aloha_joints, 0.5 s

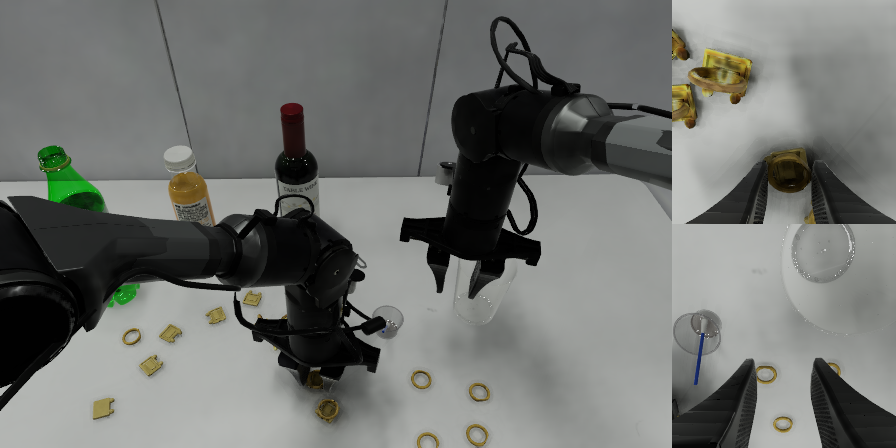R joints 23 114 -85 -1 68 36, 362 -169 114, 0 0 -100, -26 -97 0, 29. L joints -47 129 -89 2 55 -32, 293 -3 18, -2 1 -100, -28 -96 -1, 24. Camera -8 -31 561, 72 1 -69, 1 -100 0
[-0.822, 2.244, -1.560, 0.038, 0.964, -0.562, 0.24, 0.397, 1.990, -1.483, -0.017, 1.183, 0.623, 0.29]

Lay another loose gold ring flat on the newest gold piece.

[-0.823, 2.243, -1.564, 0.041, 0.973, -0.566, 0.37, 0.397, 1.990, -1.483, -0.017, 1.183, 0.623, 0.30]
